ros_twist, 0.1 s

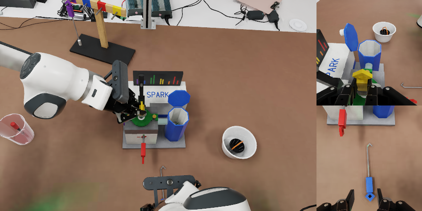R 84 -62 129, 28 -3 -96, 7 -100 5, 46. L 357 20 209, 8 -76 -64, -99 -11 0, 21. Camera 12 5 848, 49 -5 -87, 1 -100 7

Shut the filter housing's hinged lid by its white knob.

right_twist: {linear: {x: 0.132, y: -0.016, z: 0.232}, angular: {x: -0.05, y: 0.52, z: -0.05}}
right_gripper: {position: 0.045}
left_twist: {linear: {x: 0.000, y: 0.000, z: 0.000}, angular: {x: 0.00, y: 0.00, z: 0.00}}
left_gripper: {position: 0.000}
